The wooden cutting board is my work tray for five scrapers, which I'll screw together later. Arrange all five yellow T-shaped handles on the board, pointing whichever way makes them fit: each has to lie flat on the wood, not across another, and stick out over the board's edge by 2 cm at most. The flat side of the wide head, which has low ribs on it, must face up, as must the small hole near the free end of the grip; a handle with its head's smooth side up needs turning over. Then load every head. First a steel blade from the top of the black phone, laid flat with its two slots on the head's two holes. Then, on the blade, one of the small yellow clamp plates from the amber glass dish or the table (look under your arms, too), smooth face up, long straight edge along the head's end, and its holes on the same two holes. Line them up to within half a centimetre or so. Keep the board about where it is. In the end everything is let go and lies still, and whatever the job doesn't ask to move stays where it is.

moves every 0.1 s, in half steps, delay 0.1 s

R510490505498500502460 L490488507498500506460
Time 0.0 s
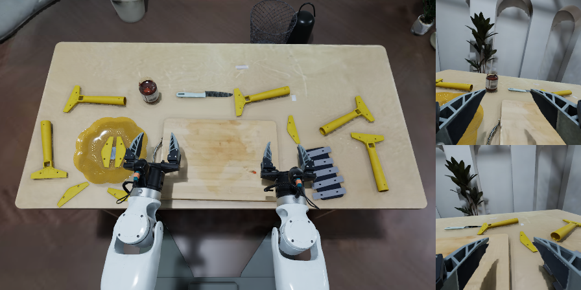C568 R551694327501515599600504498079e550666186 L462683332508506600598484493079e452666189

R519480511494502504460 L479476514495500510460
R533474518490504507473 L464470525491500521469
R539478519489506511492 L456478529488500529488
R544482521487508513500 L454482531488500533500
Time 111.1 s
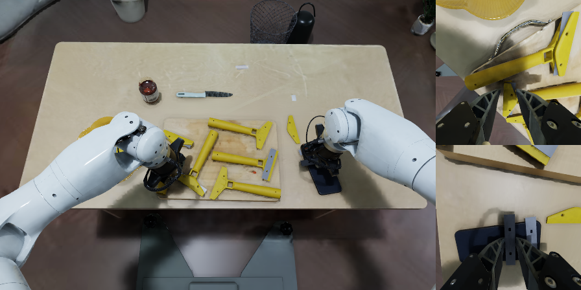C568 R579706320501600500482500598017e600599258 L476699305521598498551491586027e404630254

R500454506 L498460506
R500482504 L500486504
hold
hold
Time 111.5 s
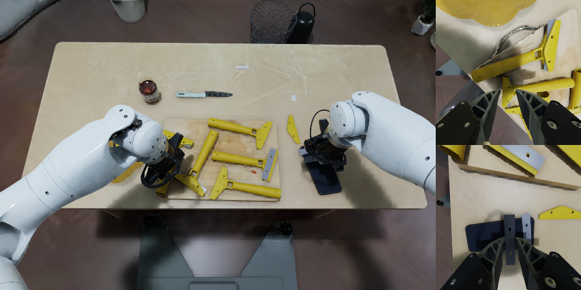C568 R579700320501600500482500598017e601596256 L476693306521598498550491586027e404628254

hold
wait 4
R486488497500498500500 L488490505502502500511
R471476492500494500500 L479482510502504502511
R455474487500486500500 L467482516504510504507
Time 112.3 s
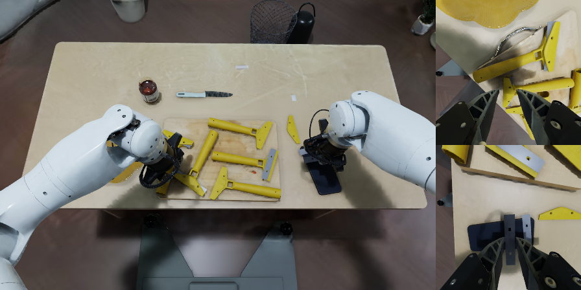C568 R577698319501600500481500598017e601595256 L474692306521598498551491585034e403627254

R451478485500482498500 L463488521506514504500
R447484484498480498500 L456494523506514504500
R447488482498480498500 L456498523508516503500
R449490482500480498500 L456500523508516505500
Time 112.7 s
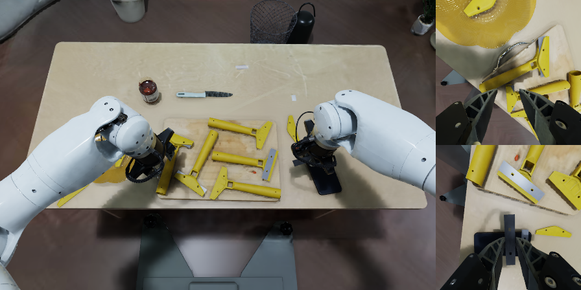C568 R568694316502600500469501595017e600592257 L467690309519598500561488579037e400625253

R449492482500480498500 L457502521508516505500
R447494482498480498500 L457504521506516506500
R446494480498480498500 L455506521506516506500
R447494482498480498500e487504513 L455508521506516506500
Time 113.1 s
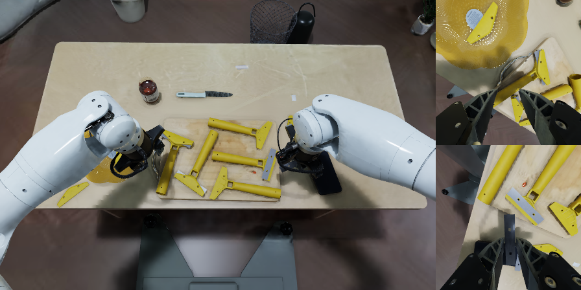C568 R557692313504600500456502590017e597590260 L459691313515599503570487570037e398623252

R447494482498480498500e485506513 L455510519506516506500
R442498480498480500500 L457510519506516506500
R444498478498480500500 L457510519506516506500
R444500480498480498500 L457512519504518506500e492482501
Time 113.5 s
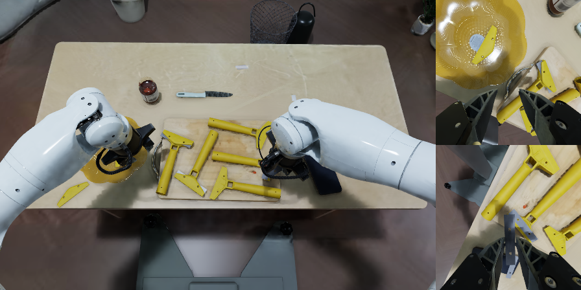C568 R547691309505600499444503583017e594590263 L450692317512599507579486559037e397621250

R445500482498480498500 L457512519505518508500e494482500
R445500482498480500500 L455512521507516508500
R446502480498480500500 L459514519506516506500
R446504478498480498500 L461516515505516508500
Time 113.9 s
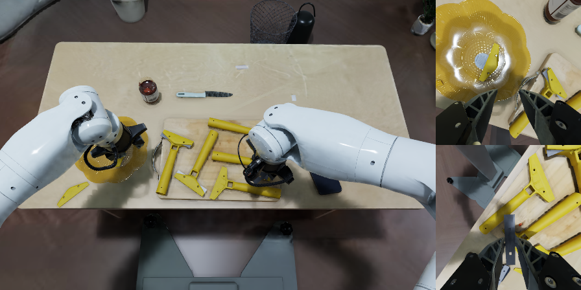C568 R536691306506600499433504574017e588590266 L442695321509599510587488548037e395619250

R444504478498480498500 L465516513505516508500
R446506480498480498500 L471514512504518506500
R450506479496478498500 L473514510502518506500
R457508483496478498500e473516514 L476514508503516508500
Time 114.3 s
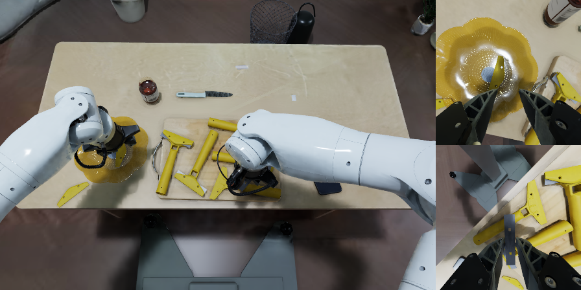C568 R525691302507600499424506564017e581590270 L436697324506599512593490535037e395618249

R463508489498480500500e477516512 L478514508505516508500
R477508490498490500500 L490510503502510504500
R481506491498490500500 L490510501500510504500
R479508491498486500500 L488510503502514506500
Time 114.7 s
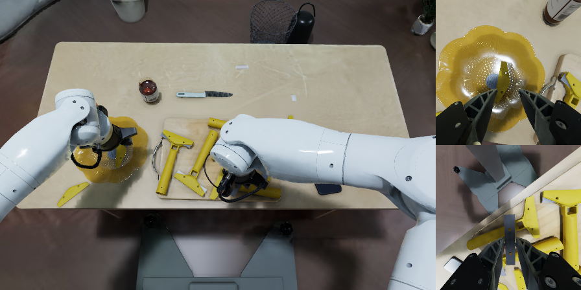C568 R519692300508600499417508555017e577592272 L432699326503599514596494526037e395619249

R483506493498488500500 L492510501502510504500
R488506495498488498500 L494510500500510504500
R488508495498486498500 L492508501500514506500
R489508493498488498500 L494508500502510504500e498490504
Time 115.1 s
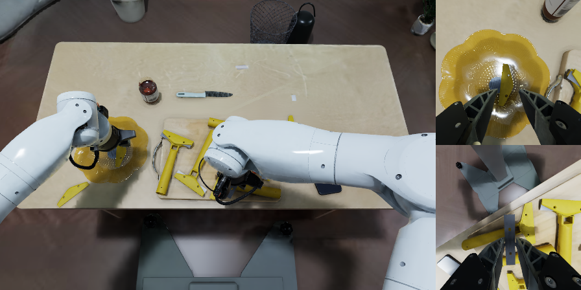C568 R516693299509600499412508547017e574592273 L430701327500599516598497518037e395619249

R492510495498488498500 L498508502502510504500e498488504
R492512495498486498500 L492508503502510506500
R496510494498492500500 L496504502500506502500
R498510496498496500500 L498506500500504502500
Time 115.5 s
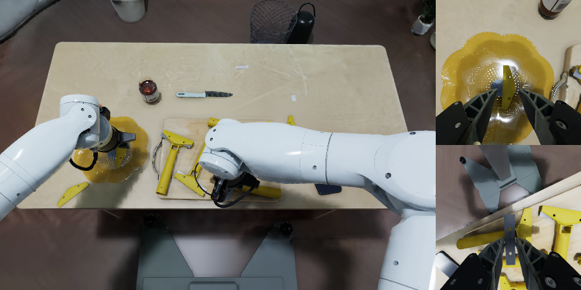C568 R514694299510600499408510539017e571592274 L429702327499598518599499511037e394617249

R496512496498494500500 L498508500500504502500
R496510496 L502508498
R500506496 L504506498
R500504498
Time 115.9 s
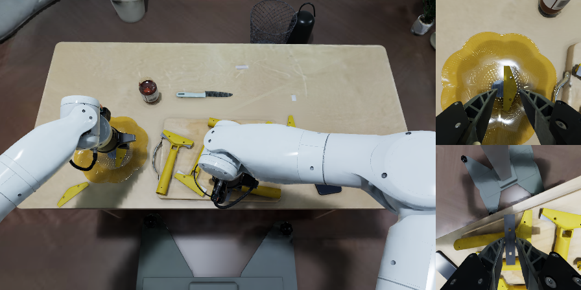C568 R513695298510600498407510536017e571593274 L429703327498598518600500509037e395618249

R500504498
R500504498
R500504498
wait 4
R494502502 L500504500
R490504503 L502508500500502500500
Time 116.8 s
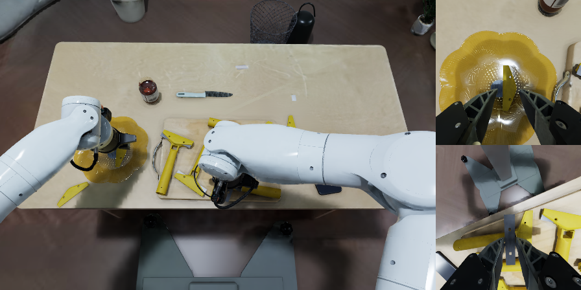C568 R513695298510599498407510536017e570593274 L429703327498598518600500509037e395618250

R488506503 L504510498
R486506503 L504510498
R486504503 L504510500
R486504503 L502510500500502500500
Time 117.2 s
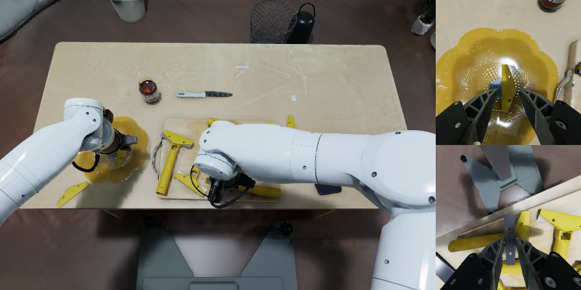C568 R511697299510599498407510536017e568594275 L430705327498598517600500508037e395618250

R486504505 L502510500e500490504
R484506505 L500510498e500488506
R484506503 L498504502
R486506503500498500500 L498504504
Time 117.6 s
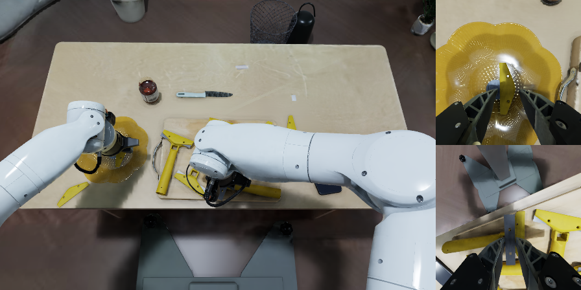C568 R509698300510599498407510536017e566596276 L430707326499599517600500506037e395618251

R488506503 L498504504
R488508503 L500504502
R492510503
R494512502 L500504500
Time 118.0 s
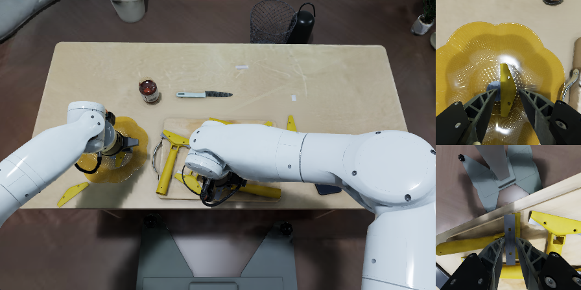C568 R507700300510599498407510535017e563597276 L430708327498598517600501507037e396618251

R498508502
R500508500
R500508500 L502502500e498488506
R500506498 L502504500e500486506
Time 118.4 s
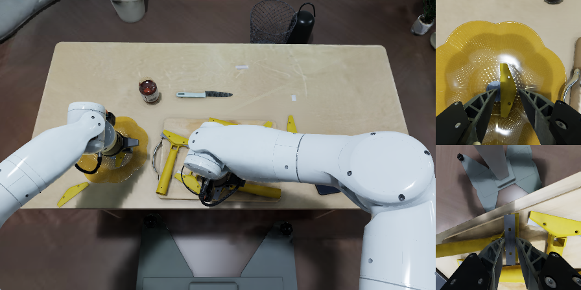C568 R506702300510599498407510535017e562598276 L430709327499598518600500507037e396618251

R500500500 L500500500
R500500500
hold
hold
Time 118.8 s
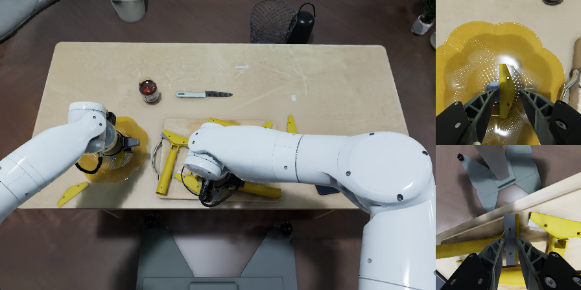C568 R506702300510599498407510535017e562598276 L430709327499598518600500507038e396616252

hold
hold
R500500500500500500514 L500502500500500500495
R500500500500500500509 L500502500500500500495
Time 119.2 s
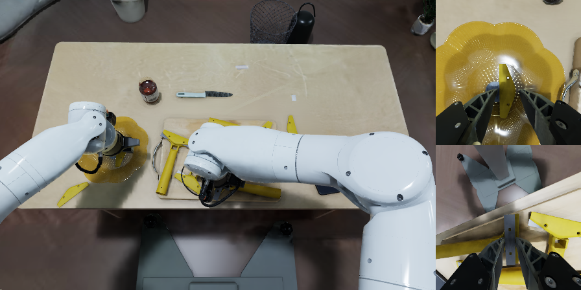C568 R506702300510599498407510535019e562598276 L430709327499598518600500507037e396616252

R500500500500500500505 L500502500500500500491
L498500500500500500491
L498500500500500500491
L498502500500500500491
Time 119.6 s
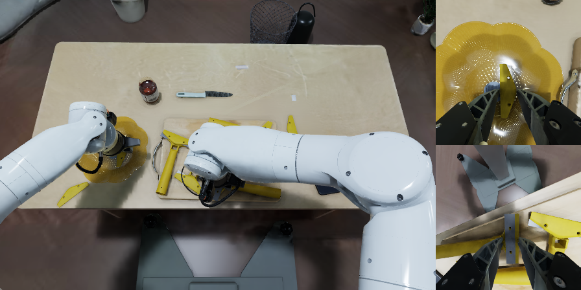C568 R506702300510599498407510535027e562598276 L431709327499598518600500507030e396616252

L498500500500500500495
L498500498500500500495
R500490500 L498492498500500500495
R500480500 L500484498500500500506
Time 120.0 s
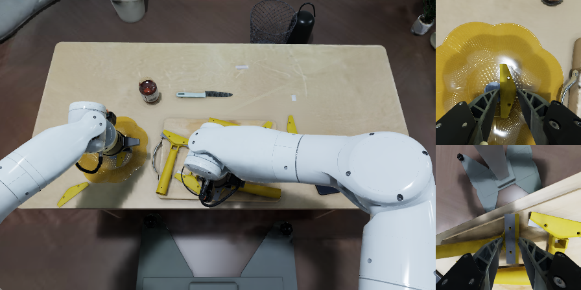C568 R506702300510599498407510535027e563598276 L430709327499598518600500507029e396616252

R500458502 L502458502
R500442502 L502434504
R498460504 L503450510
R498484504 L503478510
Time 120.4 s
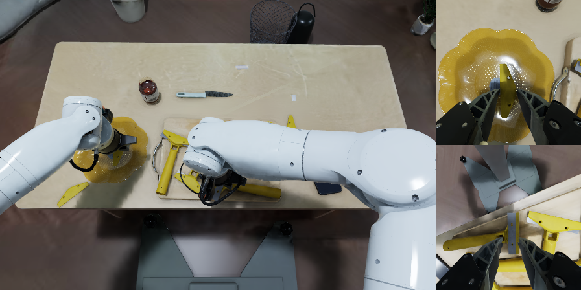C568 R506695300510599498407510535027e564594276 L430702326498599517600501507029e394614251

L502494504
L504494504
L504494504
L502494504
hold
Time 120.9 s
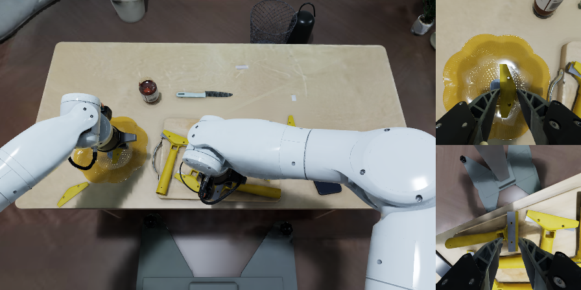C568 R506694300510599498407510535027e564594276 L430700327499598517600500507029e394613251

hold
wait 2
R515492507500502500500 L516492493
R531482514500506500500 L531484488500502500500
R546482521502510502500 L543484487500506498500
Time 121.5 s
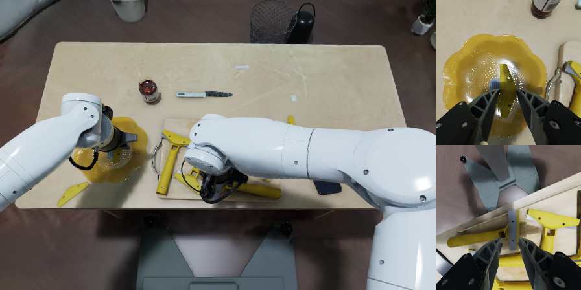C568 R507693300510599498407510536027e565593276 L431699326498598517600500507029e394613251

R550488521502514502500 L547486487500508498500
R552496522502516502500 L553490484500508498500
R554500522502516502500 L555492484500508498500
R554502522502516500500 L553494482500508498500
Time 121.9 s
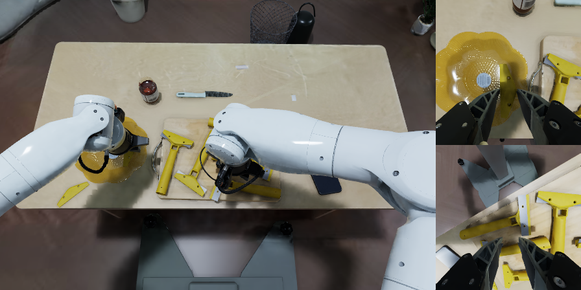C568 R518690305509600498411508546027e574591273 L441696323501599517600499502029e395613252

R554502522502516500500 L553494482500510498500
R554504522502518502500 L553496482500510498500
R556504524502518502500 L553496482500508498500
R556506524502518502500 L553498480500508498500
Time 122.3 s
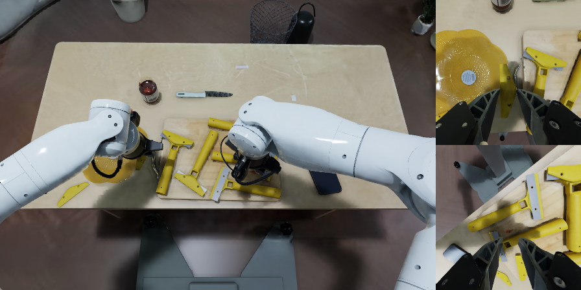C568 R529690310507600498417507556027e581591270 L451695320503598517600498496029e396613254

R554506524502516502500 L553498480500508498500
R556508522500516500500 L553498480498510500500
R556508522500518500500 L553498480498510500500
R556510522502518502500 L555498482500508498500
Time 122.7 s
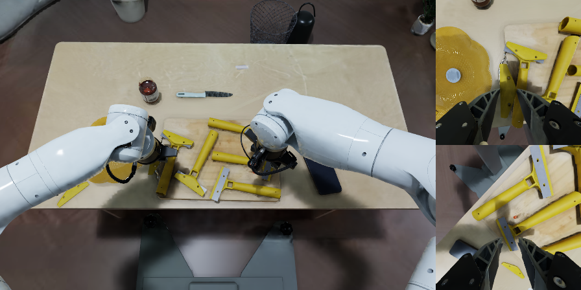C568 R538691314506600499423506564027e586591268 L460694316504599516600497491029e399614256

R554512520502516502500 L553500480500508498500
R555514518500516500500 L553500480500508498500
R556514520500518502500 L553500480500508498500
R556514520500518502500e519522487 L553502478500510498500
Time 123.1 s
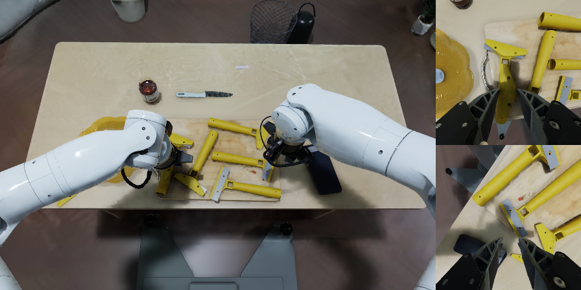C568 R550692319505600499433504574027e591593265 L472693313507598517599496485029e403616260

R556514520500516500500e517522489 L553502478498510498500
R552516520500516502500 L553502478498508498500
R552516522500518502500 L553502480500508498500
R552516520500518502500 L549504481500510498500
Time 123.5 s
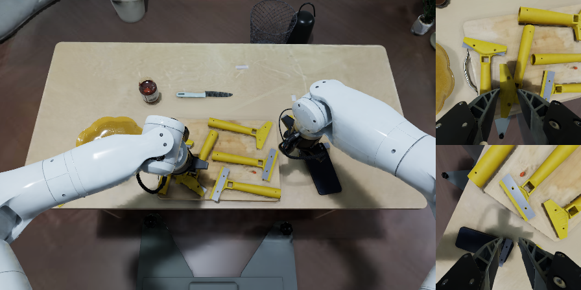C568 R561695323504600499442503581027e594596263 L482693309509598516598494480029e407617264

R550516521502516502500 L545506481500508498500e523494520
R543516517502516502500 L537506483500508500500e521492519
R537516513500518502500 L533502488500510500500
R521510509500510500500 L520502493
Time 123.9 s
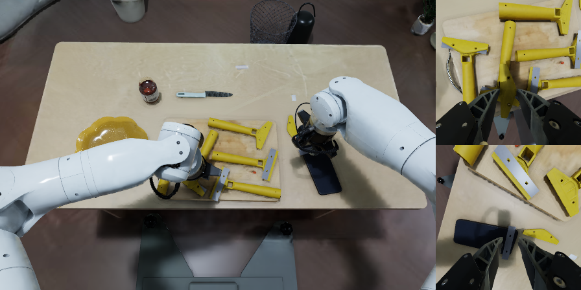C568 R570697327502600499452502588027e595598262 L490693306511598515596493474029e411617267

R519510509500510500500 L516504495500504498500
R519512509500512502500 L518506495500506498500
R516510505500510500500 L516506493
R512510505502510500500 L514506493500506500500
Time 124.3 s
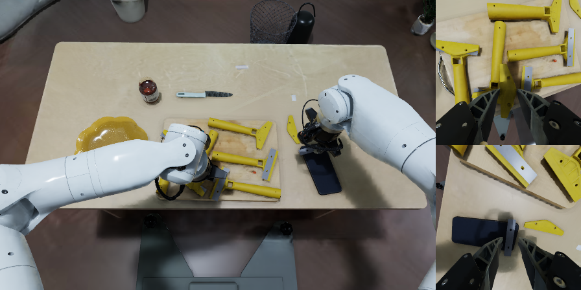C568 R574699329502600499459502591027e595600262 L494693305513598515595492470029e413617268

R510510505502512502500 L514506493e509492507
R510510503500510502500 L512506493500504500500e507490508
R512510503500510500500 L510504497500506500500
R510512503500512500500 L512506497500506498500
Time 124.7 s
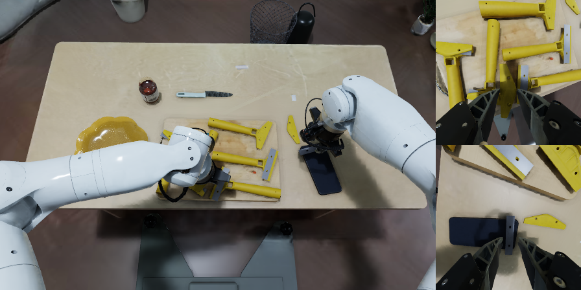C568 R577700330501600500466501594027e595601262 L496694304514598515594492467029e414616269

R506510504500508502500 L508506497
R504510504500506502500 L506508496
R502510502 L508510495500502500500
R500510500 L506508496
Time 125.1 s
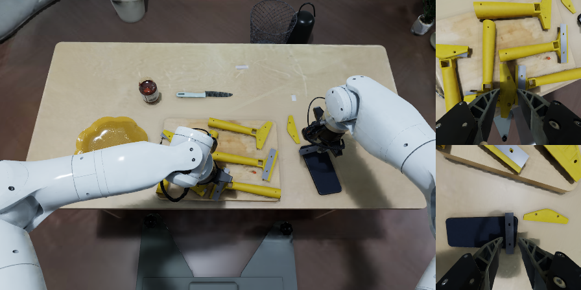C568 R578701330500600500471500596027e594602262 L497694304515598515593491465029e415617270

R500506500 L502506496
L502504498
L502504498
L502504498
hold
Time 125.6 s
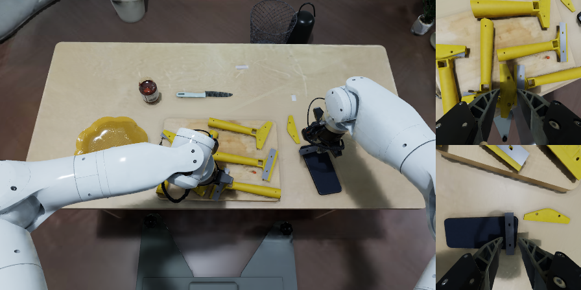C568 R578702330500600500472500596027e594602262 L498695303515598515593491464029e415617270

hold
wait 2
R500504500 L506502498
R500508502 L510504495
R500510500 L512504495500502500500
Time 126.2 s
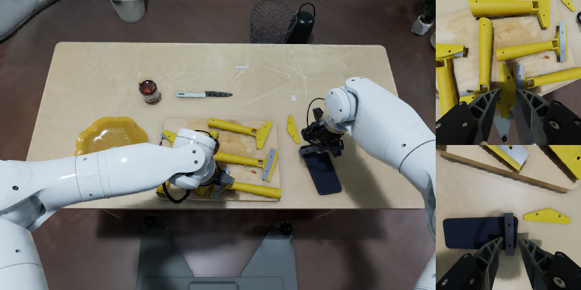C568 R578702330500600500472500596027e594603262 L498695303515598514593491465029e416617270

R500510500 L510504497
R500512500 L512504497
R500510500 L512506497
R500510500 L512506497500502502500
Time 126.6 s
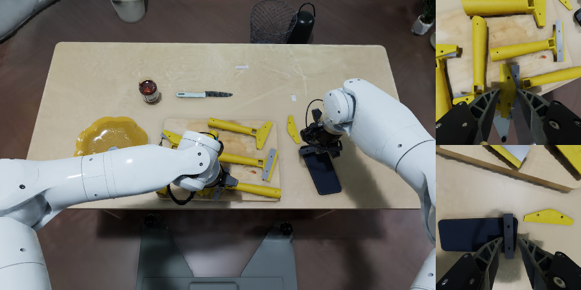C568 R578705331500600500472500596027e593604263 L501696302516598514593491464029e418618271

R502508500 L512506495
R502508498 L512506495
R500508498 L510508497
R500508498 L510508497500502500500
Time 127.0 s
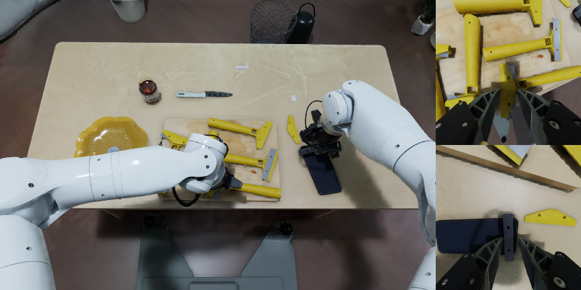C568 R578706331500600500472500596027e593605263 L504697301515598514592491463029e420619272

R502506500 L510508497
R502504498 L506510498
R502504498 L504512498
R502502498 L502510498
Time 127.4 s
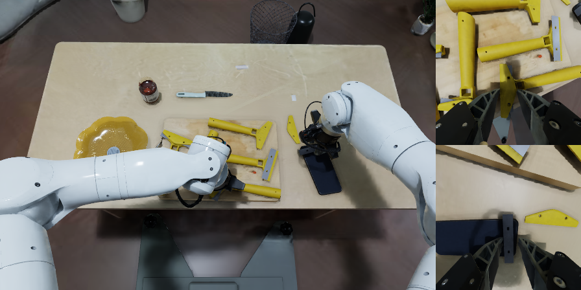C568 R578707331500600500472500596027e592605263 L505699301515598514592491462029e422620272

R502504498 L502508498
R502504498 L500508500
R502504496 L500506500
R504504496
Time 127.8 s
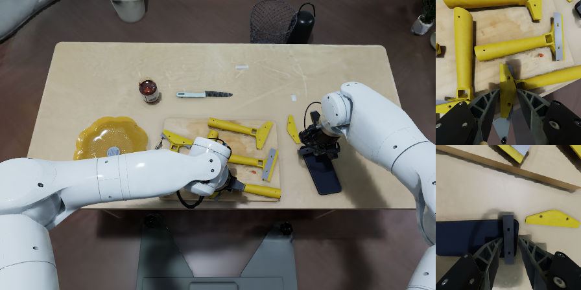C568 R578708331500600500472500596027e592606263 L506701301515598514592491462030e422621272

R504504496
R504504496
R504504496
R504506496
R506506496
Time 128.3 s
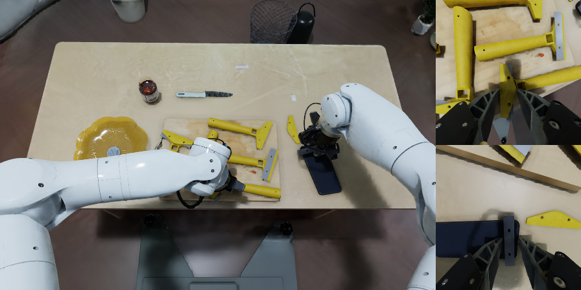C568 R578708330500600500472500596027e592606263 L506701301515598514592491462030e422621272

R504504496
R504506496
R500500500
hold
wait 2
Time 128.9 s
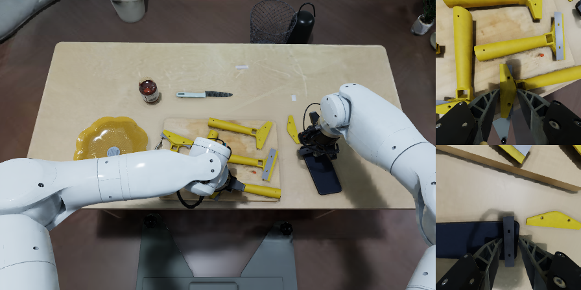C568 R577708330500600500472500596027e592606263 L506701301515598514592491462030e422621272

R504502494
R505502490
R503502492500500500495 L500500500500500500514
R504502496500500500495 L500500500500500500509
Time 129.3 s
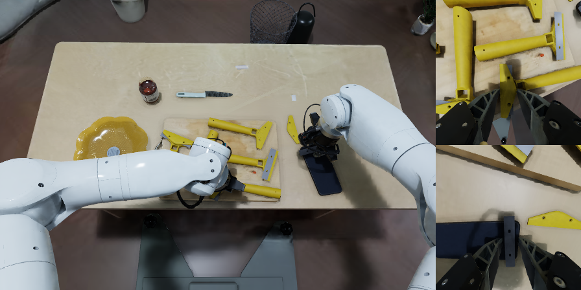C568 R578708330500600500472500596026e593606263 L506701301515598514592491462031e422621272

R502502498500500500491
R502502498500500500491
R502502498500500500491
R500502498500500500492
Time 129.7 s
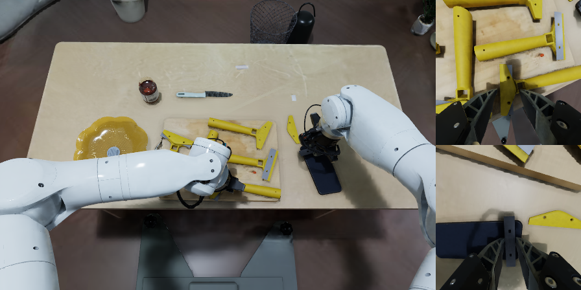C568 R578708329500600500472500596017e593606263 L506701301515598514592491462039e422621272

R500502498500500500495
R500502498500500500495
R500494498500498500506 L500490500
R500486498 L500480500
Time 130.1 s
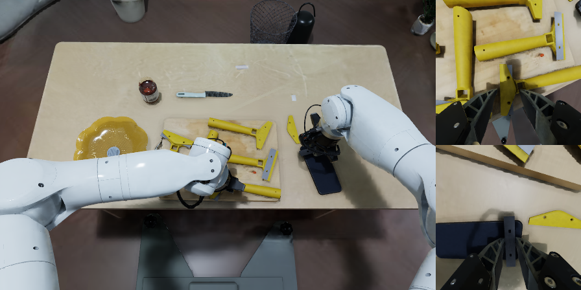C568 R578708329500600500472500596017e594605262 L506701301515598514592491462039e422621272

R502458500 L500458502
R502436502 L498442504
R500452506 L500458506
R498480506 L500484506
